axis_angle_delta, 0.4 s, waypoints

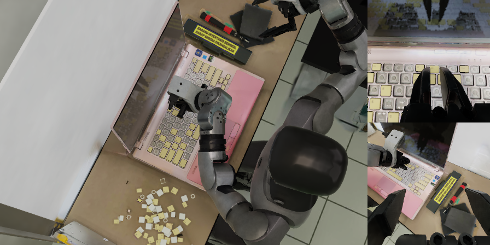R 172 -342 230, 69 41 -60, 49 -87 -5, 81. L 306 -129 47, 64 -3 -77, -7 -100 -2, 12. Camera 139 246 1389, 9 -24 -97, -93 -36 0

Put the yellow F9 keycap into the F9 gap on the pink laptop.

right position: 0.0 0.0 0.0
left position: 0.1 -0.7 -0.1; rotation: -0.49 -0.76 0.43 0.8; gripper: 0.6
